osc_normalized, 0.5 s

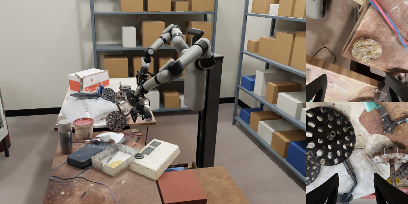R 299 -298 205, 38 0 -93, 0 100 0, 43. L 402 8 48, 5 -19 -98, 95 31 -1, 69. Camera 924 1694 820, -33 -88 -34, -94 35 0

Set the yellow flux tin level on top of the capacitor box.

[0.000, 0.000, 0.000, 0.000, 0.000, 0.000, 0.01, 0.041, -0.013, -0.141, -0.046, -0.026, -0.005, -0.56]
